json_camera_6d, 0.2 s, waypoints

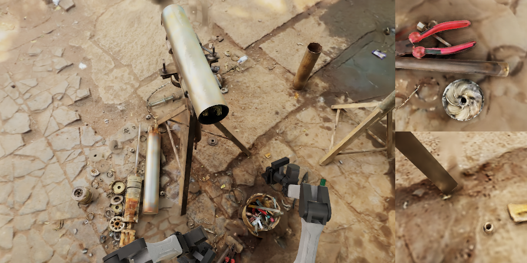R 367 231 1404, -43 -33 84, 89 -29 35, 40. L -17 529 1130, 40 66 64, -58 72 -38, 74. Camera 1387, 1 -46 -89
{"right": {"position": [0.367, 0.231, 1.404], "rotation": [-0.128, -0.898, -0.422, 0.892, -0.290, 0.346], "gripper": 0.040}, "left": {"position": [-0.017, 0.529, 1.130], "rotation": [0.708, 0.222, -0.670, -0.582, 0.721, -0.376], "gripper": 0.074}}

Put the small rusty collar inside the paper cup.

{"right": {"position": [0.370, 0.191, 1.403], "rotation": [-0.098, -0.955, -0.281, 0.973, -0.150, 0.173], "gripper": 0.033}, "left": {"position": [-0.017, 0.529, 1.130], "rotation": [0.709, 0.223, -0.669, -0.581, 0.722, -0.376], "gripper": 0.074}}
